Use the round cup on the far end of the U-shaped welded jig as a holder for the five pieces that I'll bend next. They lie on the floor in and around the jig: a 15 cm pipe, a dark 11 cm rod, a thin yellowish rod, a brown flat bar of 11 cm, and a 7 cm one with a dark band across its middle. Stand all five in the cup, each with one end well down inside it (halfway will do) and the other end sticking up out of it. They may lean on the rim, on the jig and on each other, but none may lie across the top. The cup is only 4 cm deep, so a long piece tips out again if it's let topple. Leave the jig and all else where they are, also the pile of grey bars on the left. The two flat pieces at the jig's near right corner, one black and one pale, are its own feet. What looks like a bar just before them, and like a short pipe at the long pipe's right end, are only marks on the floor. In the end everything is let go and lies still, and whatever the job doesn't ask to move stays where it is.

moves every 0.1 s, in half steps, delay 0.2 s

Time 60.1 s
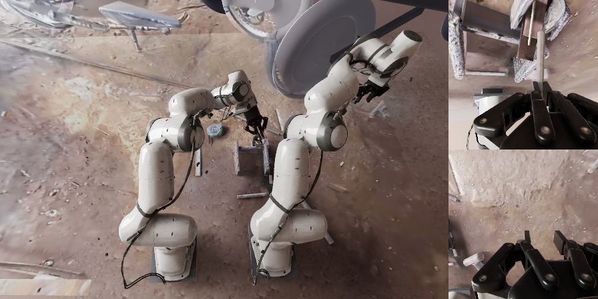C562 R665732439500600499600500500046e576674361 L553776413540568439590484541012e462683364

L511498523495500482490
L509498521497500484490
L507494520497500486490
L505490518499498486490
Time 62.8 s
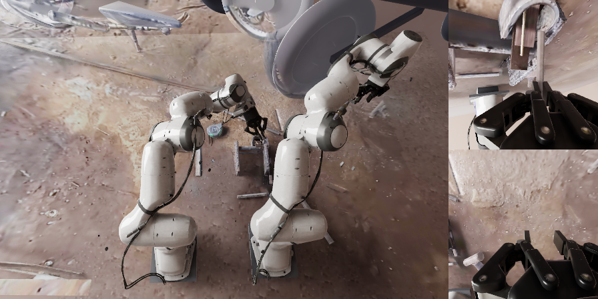C562 R665732439500600499600500500046e576674361 L556781415547560435588477542012e461693368

L509540517508502500490
L505540516508502502490
L503538516508500504490
L503538514508500504490
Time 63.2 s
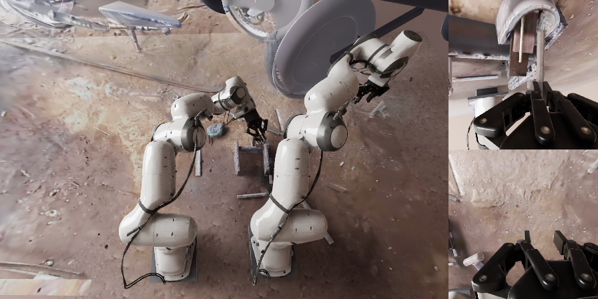C562 R665732439500600499600500500046e576674361 L557785415548559435587476543012e462695369

L503538514508502504490
L503538514510502505490
L503532514510502505490
L501528512510502505490
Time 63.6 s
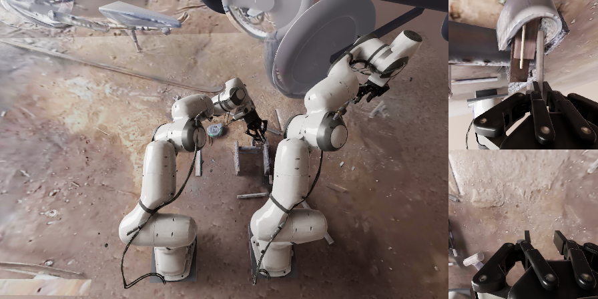C562 R665732439500600499600500500046e576674361 L557787416548558435587476543012e462697369

L501522512508502504490
L501522512508502504490
L501522512508502504490
L501520512508502504490
L501516510508502504490
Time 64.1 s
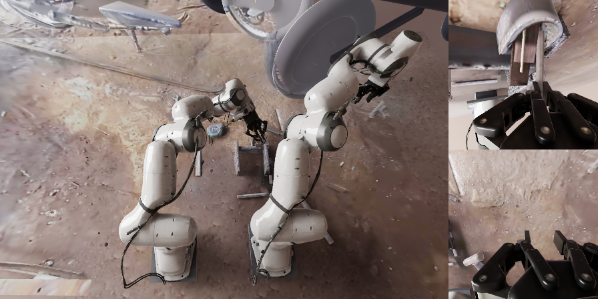C562 R665732439500600499600500500046e576674361 L557789416548559435587476543012e463698370

L500510508506502502490
L500504506
L498502504
hold
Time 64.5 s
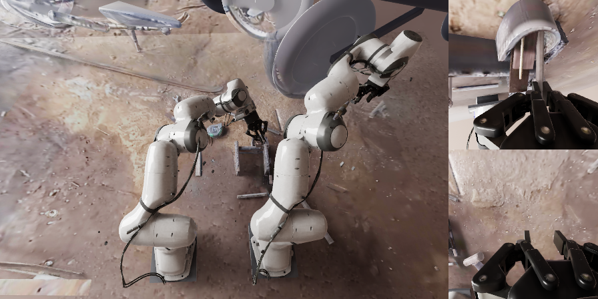C562 R665732439500600499600500500046e576674361 L557791417547562437588476541012e464699370

hold
hold
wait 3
L500498498500500500516
L500498498500500500516
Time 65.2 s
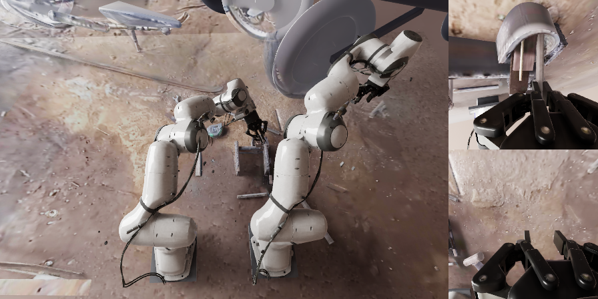C562 R665732439500600499600500500046e576674361 L557791417547562437588476541012e464699370

L500498498500500500515
L500498498500500500505
hold
hold
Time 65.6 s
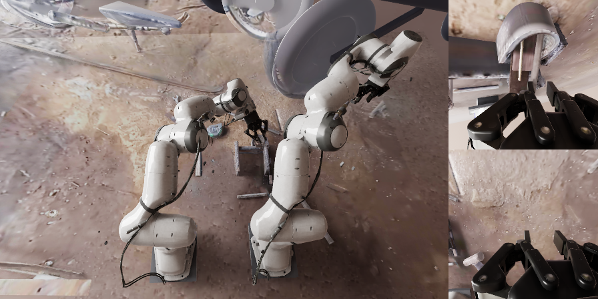C562 R665732439500600499600500500046e576674361 L557791417547562437588476541028e464699370

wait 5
L494490506
L487480511
L475458513500494506500
L465438510499490512500
L461432486501482524500
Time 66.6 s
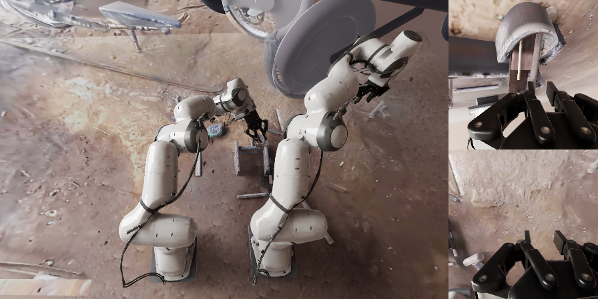C562 R665732439500600499600500500046e576674361 L557790418547562437588475541027e464698369

L458432460500474534500
L459450434502468540500
L458466416502462542500
L455484405502458542500
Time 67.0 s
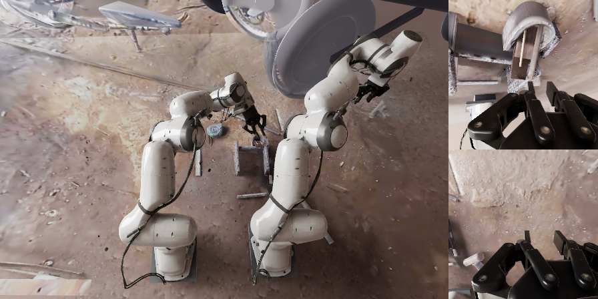C562 R665732439500600499600500500046e576674361 L554782420546568443586482547027e461689367

L449494401502456542500
L445502401504454540500
L443506401504452538500
L443506401506450538500
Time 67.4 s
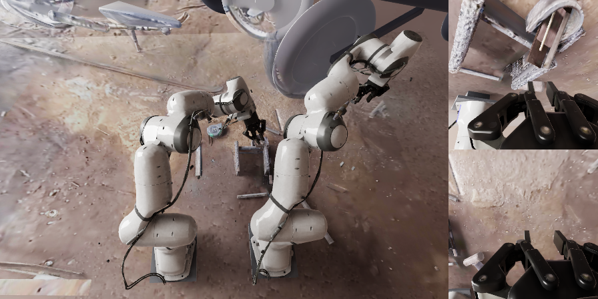C562 R665732439500600499600500500046e576674361 L551780409541578452579496561027e460671357

L443506401508450536500
L445506399508448534500
L449504397510448535500
L449502395510448533500
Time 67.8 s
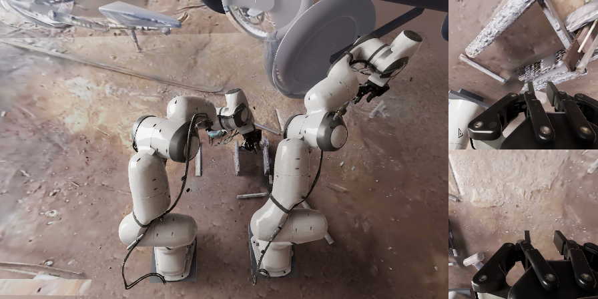C562 R665732439500600499600500500046e576674361 L546783397536585463564506576027e460658345

L451500397512448531500
L460494422509460522500
L462494424511460519500
L462496422511456519500
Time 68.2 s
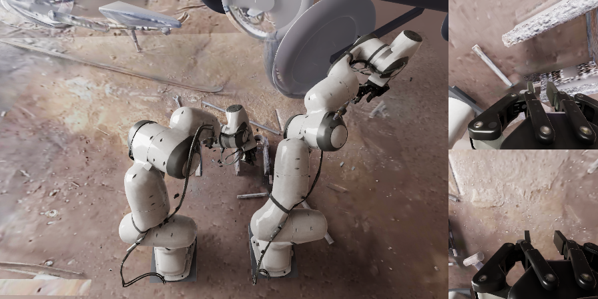C562 R665732439500600499600500500046e576674361 L540786383530592475545510589027e462649332

L470498432509462515500
L472508424509462515500
L472516422509460513500
L476520429509464513500
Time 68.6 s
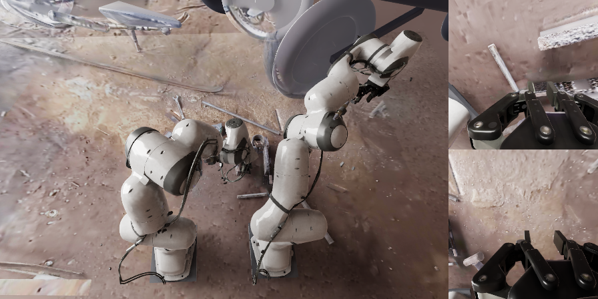C562 R665732439500600499600500500046e576674361 L536788373525596484529508595027e464644321

L476532427509464511500
L478540429509464511500
L478548431509466511500
L485536447506474508500
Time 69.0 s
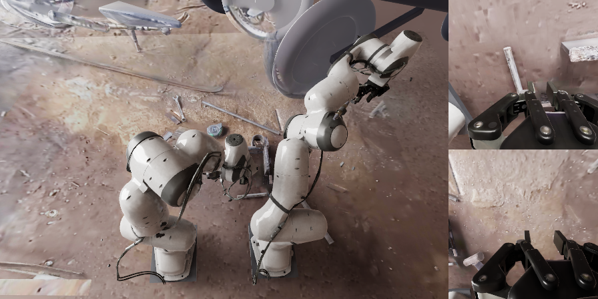C562 R665732439500600499600500500046e576674361 L532793363521598493514504599027e466643316

L490538457504478504500
L494538470504480504500
L493540472504482504500
L497538472502482504500
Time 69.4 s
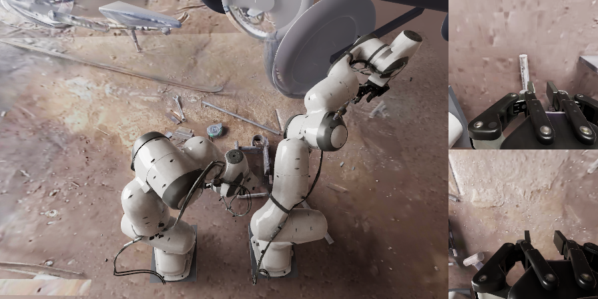C562 R665732439500600499600500500046e576674361 L529798355517598499502500600027e468643316

L499534474500484502500
L501528478500486502500
L501524484500490502500
L503522488500490502500
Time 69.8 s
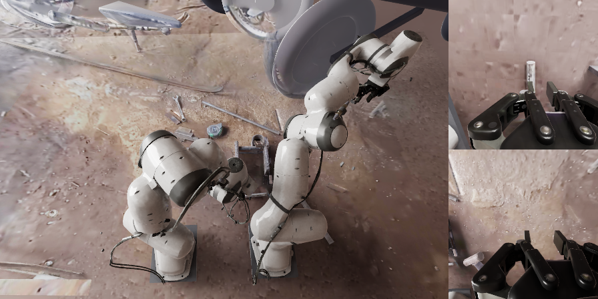C562 R665732439500600499600500500046e576674361 L527803352516599502496498600027e472645318

L503522490500492500500
L503522490500492500500
L503520490500492500500
L502516492500492502500
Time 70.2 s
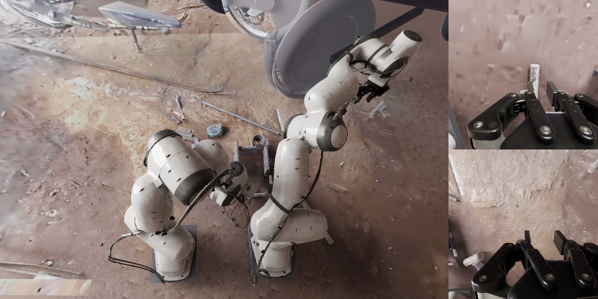C562 R665732439500600499600500500046e576674361 L527806350515599503494497600027e475646319

L504510492500494502500
L506506494498494500500
L506502496498494500500
L506502496498494500500
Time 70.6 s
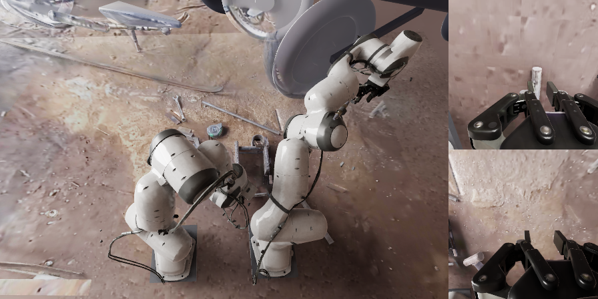C562 R665732439500600499600500500046e576674361 L527808350515599504494497600027e477647320

L504502496498494500500
L504502496
L504502496
L506502498
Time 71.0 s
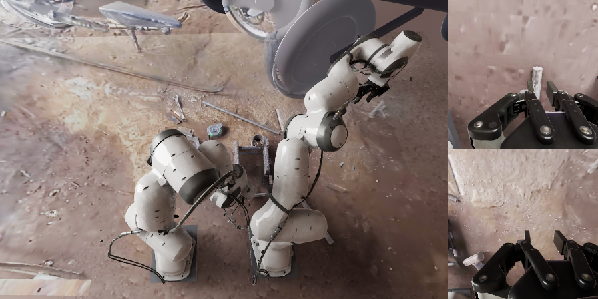C562 R665732439500600499600500500046e576674361 L527808350515599504492497600027e477647320

L506502498
L506502498
L504500500
hold
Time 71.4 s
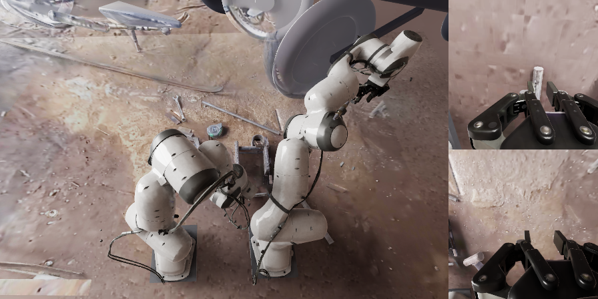C562 R665732439500600499600500500046e576674361 L527808349515599504491497600027e477648320

hold
hold
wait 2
L498512500500500500510
L498522502500500500510
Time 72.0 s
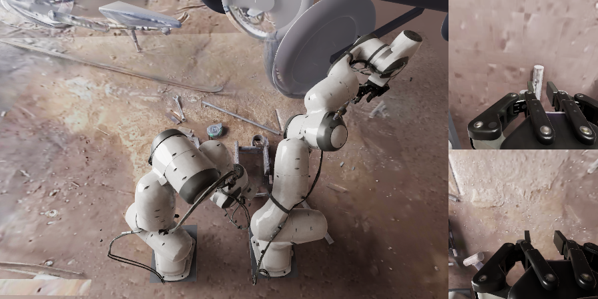C562 R665732439500600499600500500046e576674361 L527808349515599504491497600027e477648320

L498530502500500500506
L500530506
L500530508
L500520508
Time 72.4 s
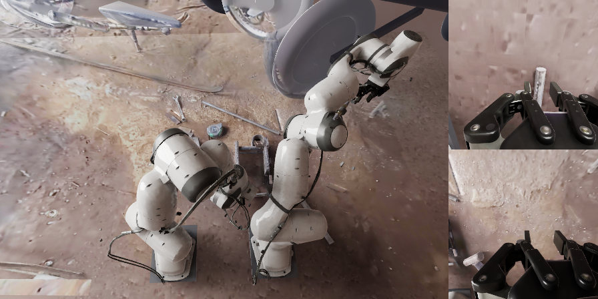C562 R665732439500600499600500500046e576674361 L527811349514599503491498600037e479649322

L500518508
L500518508
L500520508
L498516508
